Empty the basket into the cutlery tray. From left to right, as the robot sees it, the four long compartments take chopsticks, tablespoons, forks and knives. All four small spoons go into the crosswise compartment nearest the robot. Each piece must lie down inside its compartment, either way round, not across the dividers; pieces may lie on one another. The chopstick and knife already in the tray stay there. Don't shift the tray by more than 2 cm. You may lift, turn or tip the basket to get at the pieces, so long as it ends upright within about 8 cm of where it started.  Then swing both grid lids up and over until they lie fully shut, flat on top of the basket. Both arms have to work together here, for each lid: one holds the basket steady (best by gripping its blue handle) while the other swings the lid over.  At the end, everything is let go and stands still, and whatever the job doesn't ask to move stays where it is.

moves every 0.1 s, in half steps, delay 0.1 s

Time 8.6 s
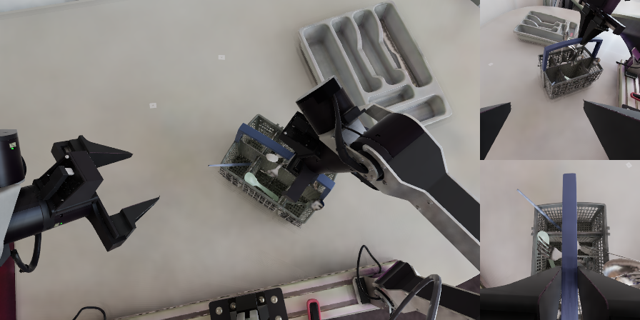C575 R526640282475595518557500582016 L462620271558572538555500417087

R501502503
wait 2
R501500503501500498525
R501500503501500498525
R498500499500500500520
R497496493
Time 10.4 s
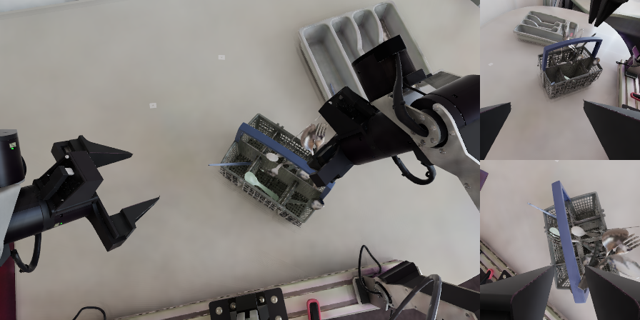C575 R534627279463593501573529562033 L462620271558572538555500417087

R519502503472526513489
R521506504471528515492
R520512506471526515493
R522516507471526515500
R520522506470526514500
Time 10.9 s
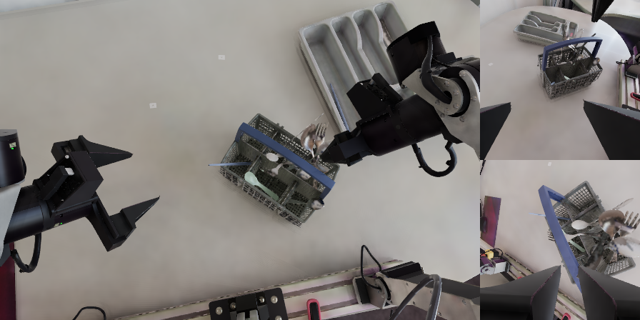C575 R538627280449586490578550537020 L462620271558572538555500417087

R519526508470526514500
R516528505470526514500
R516528505470526514500
R514528504469524515500
R512528503469524515500
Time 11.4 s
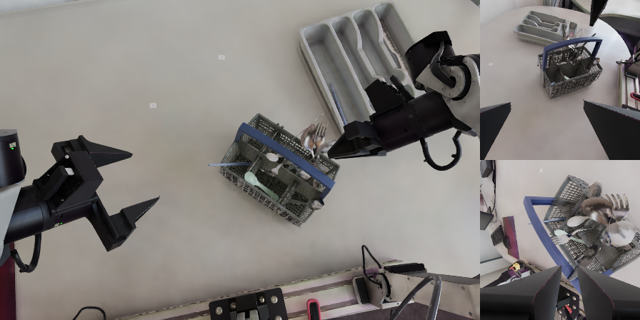C575 R541632282436575484575566508020 L462620271558572538555500417087

R511526502467526514500
R509524501469526515500
R509522501469524515500
R507522500470524514500
R506520499469524515500
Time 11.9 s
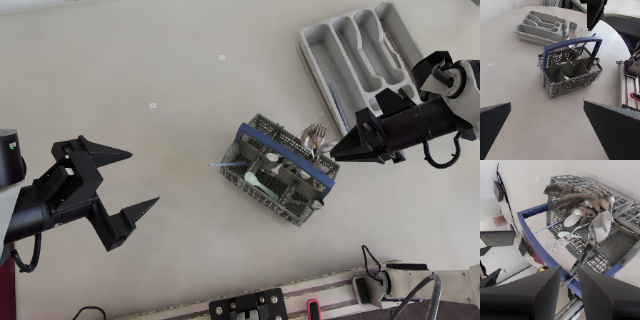C575 R543636283423561482564573475020 L462620271558572538555500417087

R507518497469524515500
R507518497469526515500
R507518497469524515500
R507518497471524515500
R507518497469524515500
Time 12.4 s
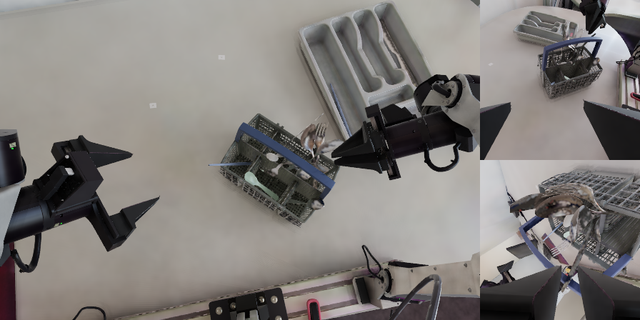C575 R544639283412546486546571446020 L462620271558572538555500417087

R505516496469524515500
R506516494469524515500
R506514494471524515500
R508514495471524515500
R508514495470524516500
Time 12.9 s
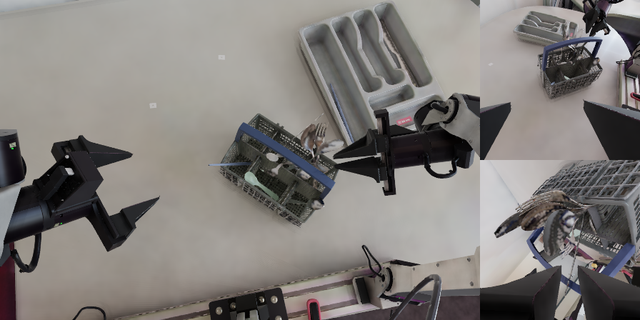C575 R545641283405531495523560423020 L462620271558572538555500417087

R508514495470524516500
R506516494469524515500
R509514494471524515500
R506510494482514510500
R502506497492506505500
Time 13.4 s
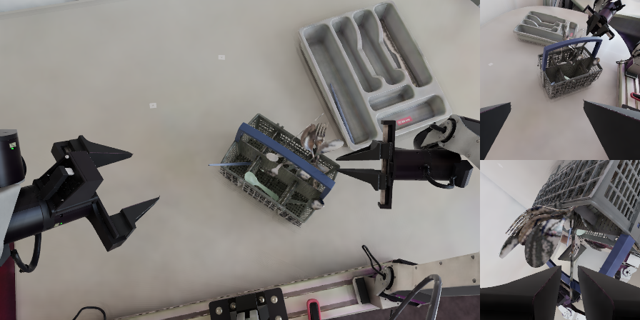C575 R547643282402520507502543410020 L462620271558572538555500417087

hold
hold
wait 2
R478506500
R457510501502502501500
R448506495510498499500
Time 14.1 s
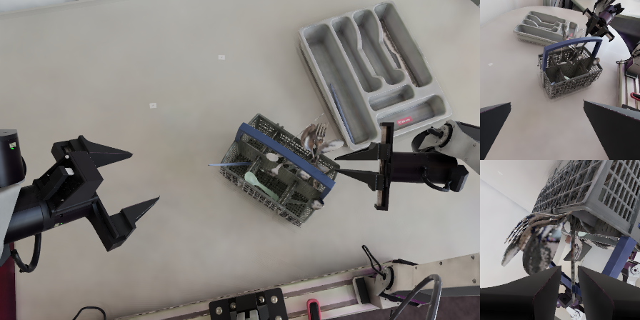C575 R544645284402519510498538408020 L462620271558572538555500417087

R457504493510496499500
R463502495508496498500
R467504495506498499500
R479500496507498500500
R490500493507498500500
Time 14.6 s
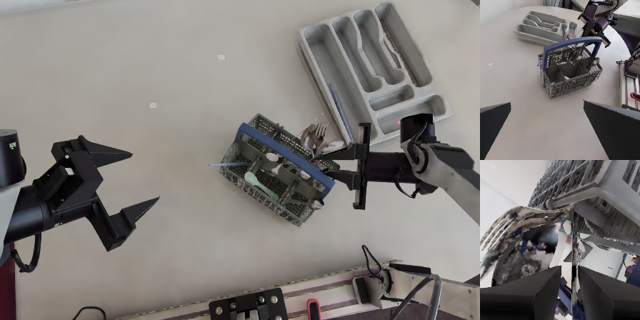C575 R536646284402519510499542409020 L462620271558572538555500417087

R496500495503498499481
R498498496503498499481
R497498498500498500493
hold
hold
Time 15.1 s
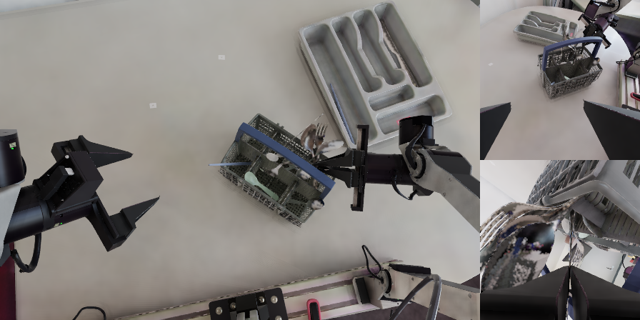C575 R536646283402519510499542409002 L462620271558572538555500417087

hold
R504482505496498502498
R508462510491498503498
R511436512487498506498
R515420507490496505499
